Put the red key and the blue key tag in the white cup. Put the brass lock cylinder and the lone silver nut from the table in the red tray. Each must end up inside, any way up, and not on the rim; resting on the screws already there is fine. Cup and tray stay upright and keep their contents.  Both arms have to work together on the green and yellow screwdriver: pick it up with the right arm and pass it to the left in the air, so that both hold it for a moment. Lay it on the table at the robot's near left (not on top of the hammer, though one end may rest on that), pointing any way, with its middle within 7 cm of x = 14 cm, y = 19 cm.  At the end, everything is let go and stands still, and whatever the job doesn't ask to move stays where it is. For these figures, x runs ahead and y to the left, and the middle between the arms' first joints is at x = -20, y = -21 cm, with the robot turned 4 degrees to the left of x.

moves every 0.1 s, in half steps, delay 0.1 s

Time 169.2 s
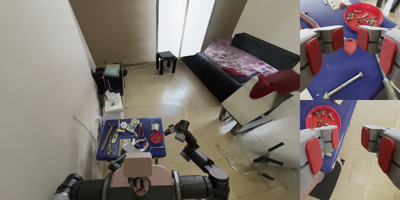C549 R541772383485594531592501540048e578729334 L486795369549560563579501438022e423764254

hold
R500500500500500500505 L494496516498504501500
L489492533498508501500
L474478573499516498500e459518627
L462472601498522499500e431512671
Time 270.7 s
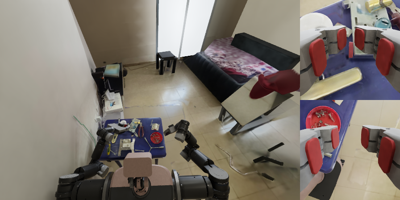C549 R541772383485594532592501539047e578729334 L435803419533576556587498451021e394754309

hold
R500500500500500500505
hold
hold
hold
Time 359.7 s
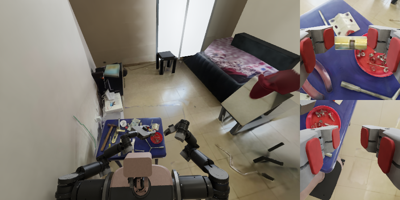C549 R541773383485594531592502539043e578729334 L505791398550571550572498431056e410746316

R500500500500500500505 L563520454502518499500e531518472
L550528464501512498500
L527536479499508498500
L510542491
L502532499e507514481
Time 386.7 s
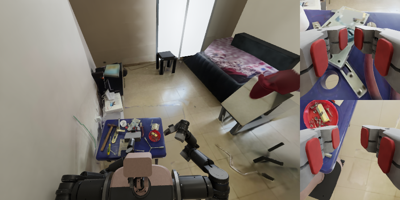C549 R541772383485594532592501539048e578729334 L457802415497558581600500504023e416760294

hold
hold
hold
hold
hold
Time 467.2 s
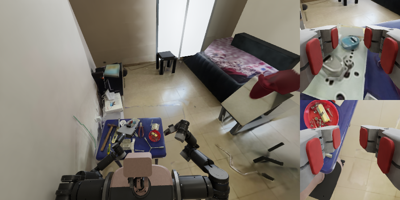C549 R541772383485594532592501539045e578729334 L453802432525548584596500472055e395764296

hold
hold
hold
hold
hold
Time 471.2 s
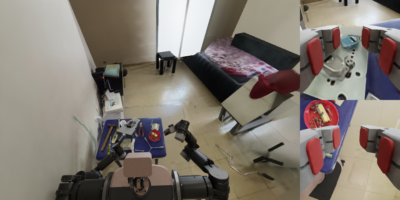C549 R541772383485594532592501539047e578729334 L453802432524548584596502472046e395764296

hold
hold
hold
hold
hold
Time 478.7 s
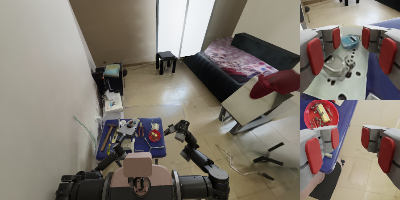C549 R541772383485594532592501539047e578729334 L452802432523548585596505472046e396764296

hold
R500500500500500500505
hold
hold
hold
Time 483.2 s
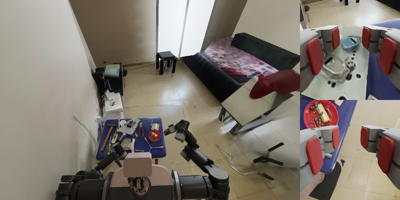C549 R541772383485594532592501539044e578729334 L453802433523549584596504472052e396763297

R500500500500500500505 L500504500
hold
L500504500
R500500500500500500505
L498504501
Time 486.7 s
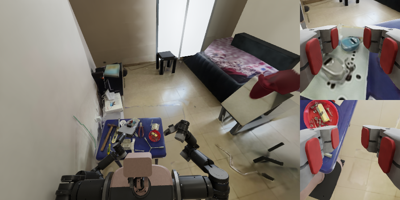C549 R541772383485594532592501539047e578729334 L453802433523548585596504472053e396763297

hold
R500498500500500500505
hold
hold
hold
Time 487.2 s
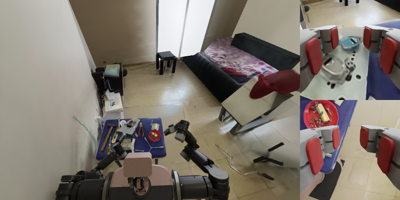C549 R541772383485594532592501539045e578729334 L453802433523548585596504472053e396763297

hold
hold
hold
R500500500500500500505
hold
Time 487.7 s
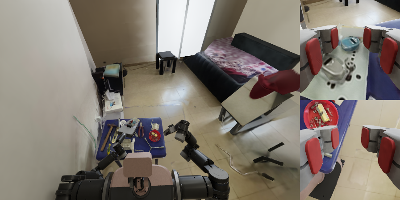C549 R541772383485594532592501539048e578729334 L453802433523548585596504472053e396763297

hold
hold
hold
hold
hold
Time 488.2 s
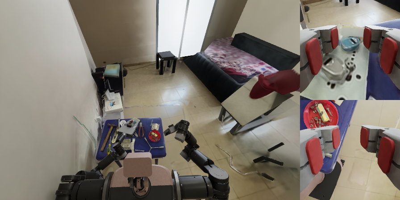C549 R541772383485594532592501539043e578729334 L453802433523548585596504472053e396763297

R500500500500500500505
hold
hold
R500500500500500500505
L500500500500500500496
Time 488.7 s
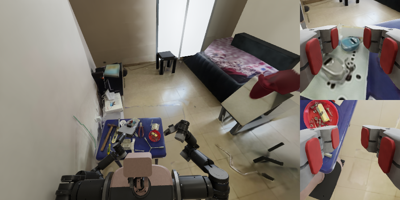C549 R541772383485594532592501539048e578729334 L453802433523548585596504472053e396763297

hold
hold
hold
hold
hold
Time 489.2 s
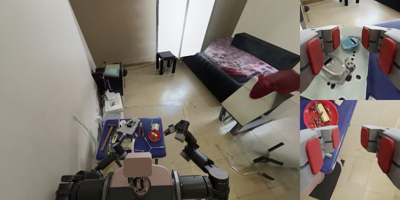C549 R541772383485594532592501539042e578729334 L453802433523548584596504472047e396763297

R500500500500500500506
hold
hold
hold
hold
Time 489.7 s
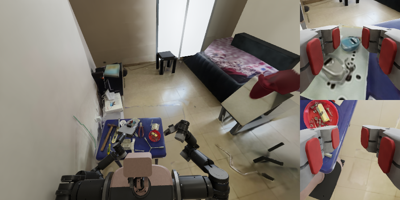C549 R541772383485594532592501539048e578729334 L453802433523548584596504472047e396763297

hold
hold
hold
L500502500
hold
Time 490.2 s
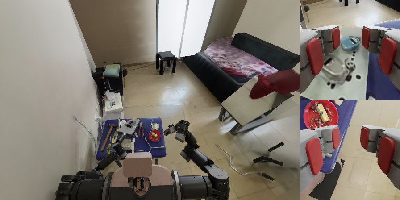C549 R541772383485594532592501539044e578729334 L453802433523548585596504472047e396763297

R500500500500500500505
hold
hold
R500500500500500500505
hold
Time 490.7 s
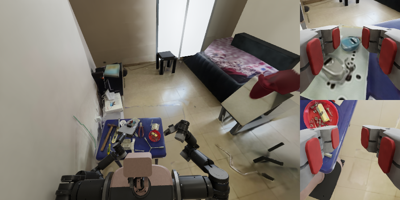C549 R541772383485594532592501539048e578729334 L453802433523548585596504472047e396763297

hold
hold
hold
hold
hold
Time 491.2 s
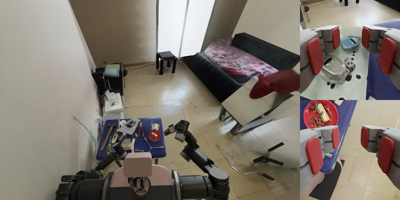C549 R541772383485594532592501539045e578729334 L453802433523548585596504472047e396763297

R500500500500500500505
hold
hold
R500500500500500500505
hold
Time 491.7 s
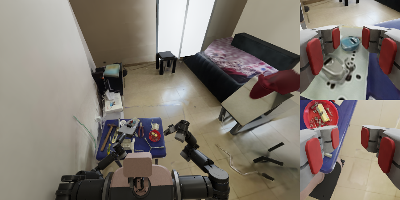C549 R541772383485594532592501539048e578729334 L453802433523548585596504472047e396763297

hold
hold
hold
hold
hold
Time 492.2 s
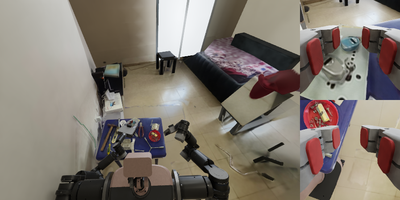C549 R541772383485594532592501539044e578729334 L453802433523548585596504472047e396763297

R500500500500500500505
hold
hold
hold
hold
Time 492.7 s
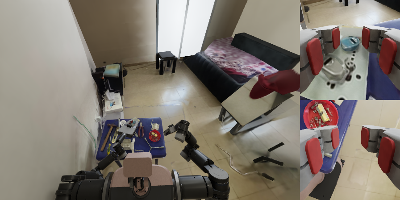C549 R541772383485594532592501539048e578729334 L453802433523548585596504472047e396763297

hold
hold
R500500500500500500505
hold
hold
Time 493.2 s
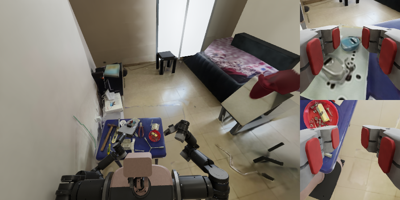C549 R541772383485594532592501539043e578729334 L453802433523548585596504472047e396763297

hold
hold
hold
hold
hold
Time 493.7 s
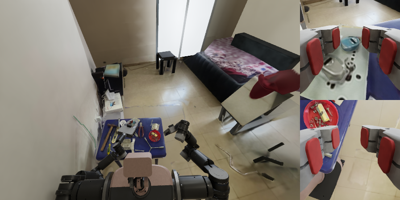C549 R541772383485594532592501539048e578729334 L453802433523548585596504472047e396763297

hold
hold
R500502500500500500505
hold
hold
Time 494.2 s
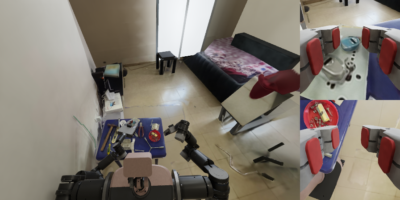C549 R541772383485594532592501539045e578729334 L453802433523548585596504472047e396763297

hold
hold
hold
hold
hold
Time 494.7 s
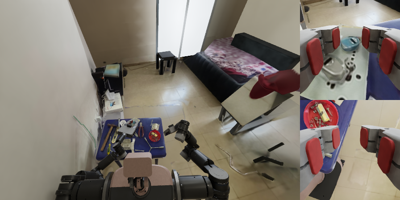C549 R541772383485594532592501539048e578729334 L453802433523548585596504472047e396763297

hold
hold
R500500500500500500505
hold
hold
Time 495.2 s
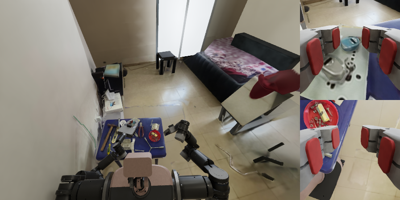C549 R541772383485594532592501539045e578729334 L453802433523548585596504472047e396763297

R500500500500500500505
hold
hold
L500500500500500500490
L500502500500500500490
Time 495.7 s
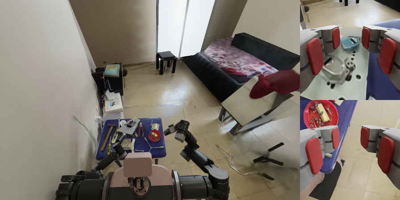C549 R541772383485594532592501539048e578729334 L453802433523548585596504472036e396763297

L500502500501500502508
hold
R500500500500500500505 L500500500500500500509
hold
hold
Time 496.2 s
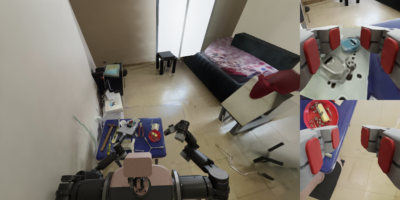C549 R541772383485594532592501539042e578729334 L453803433523548585596505472035e396763296

L500500500
L502498499
L500498500
hold
R500498500500500500505
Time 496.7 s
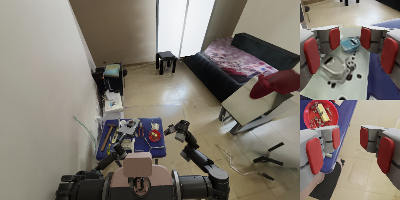C549 R541772383485594532592501539046e578729334 L452802433522548585596504472035e396763297

hold
hold
R500500500500500500506
hold
hold
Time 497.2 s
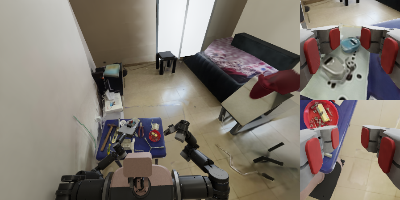C549 R541772383485594532592501539043e578729334 L452802433522548585596504472035e396763297

hold
hold
hold
hold
hold
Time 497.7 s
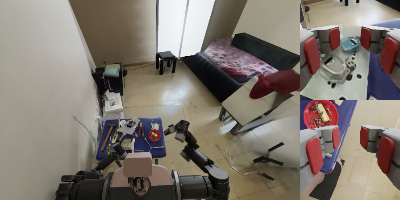C549 R541772383485594532592501539046e578729334 L452802433522548585596504472035e396763297

hold
hold
R498500501500500500505
hold
hold
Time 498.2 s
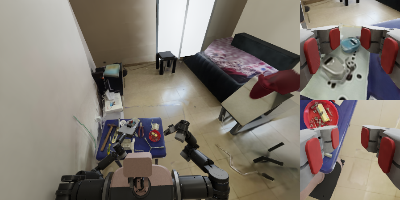C549 R541772383485594532592501539043e578729334 L452802433522548585596504472035e396763297

hold
hold
hold
hold
R500500500500500500505
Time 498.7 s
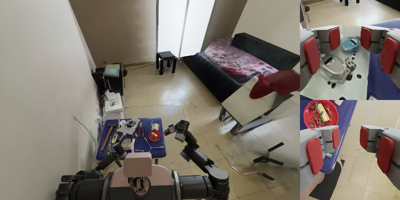C549 R541772383485594532592501539048e578729334 L452802433522548585596504472035e396763297

hold
hold
R500500500500500500505
hold
hold
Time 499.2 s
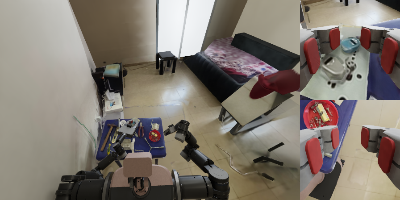C549 R541772383485594532592501539043e578729334 L452802433522548585596504472035e396763297

hold
hold
hold
hold
R500500500500500500506
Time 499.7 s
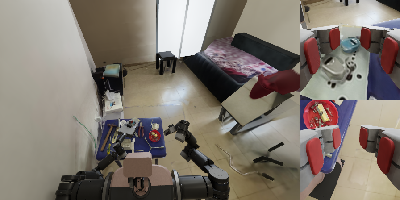C549 R541772383485594532592501539048e578729334 L452802433522548585596504472035e396763297

hold
hold
hold
hold
hold
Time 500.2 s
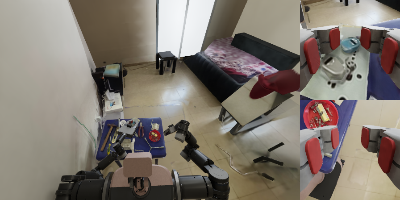C549 R541772383485594532592501539046e578729334 L452802433522548585596504472035e396763297

hold
R500500500500498500505
hold
hold
R500500500500500500505
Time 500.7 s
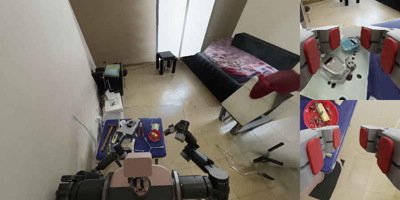C549 R541772383485594532592501539047e578729334 L452802433522548585596504472035e396763297

hold
hold
hold
hold
hold
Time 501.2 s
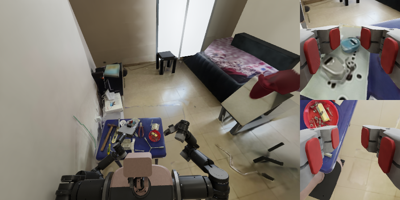C549 R541772383485594532592501539046e578729334 L452802433522548585596504472035e396763297

hold
R500500500500500500505
hold
hold
R500500500500500500505 L500498500
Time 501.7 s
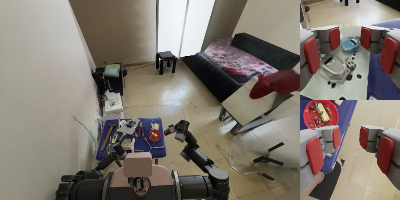C549 R541772383485594532592501539045e578729334 L452802433522548585596504472035e396763297

hold
hold
L500498500
L500494500
L500496500
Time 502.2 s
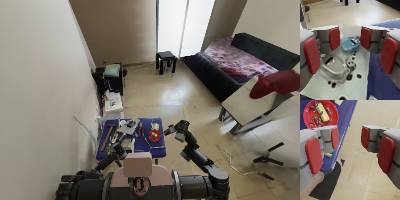C549 R541772383485594532592501539047e578729334 L452802433522549584596504472035e396763297

L500494500
L500494500
L500494500
L500494500
R500500500500500500505 L502496499
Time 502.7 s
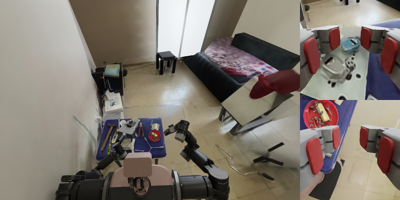C549 R541772383485594532592501539048e578729334 L453802433522549584596504472035e396763297

hold
hold
hold
hold
hold
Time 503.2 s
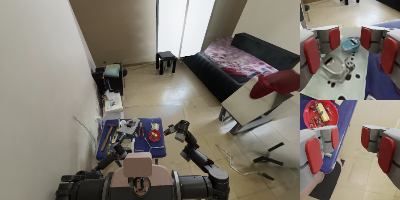C549 R541772383485594532592501539046e578729334 L453802433522549584596504472035e396763297

hold
R500500500500500500506
hold
hold
hold
